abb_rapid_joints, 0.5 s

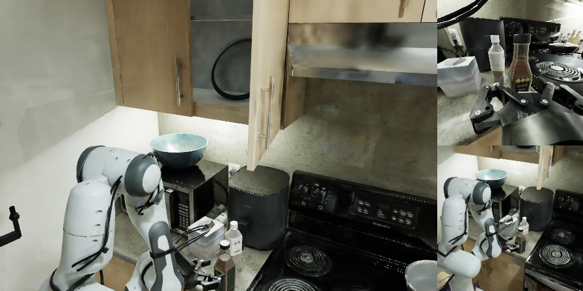R joints -1 14 3 -162 -151 103 0, 489 -98 115, 88 -44 -17, -45 -89 -1, 89. Camera -381 -558 965, 83 44 -35, 46 -89 0
MoveAbsJ [-0.5,14.3,2.9,-161.8,-150.9,102.9,-0.4], vmax, fine, tool0;
g_MoveTo 88.8;

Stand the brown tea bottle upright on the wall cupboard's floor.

MoveAbsJ [-2.2,20.5,0.8,-154.7,-154.1,104.6,-1.0], vmax, fine, tool0;
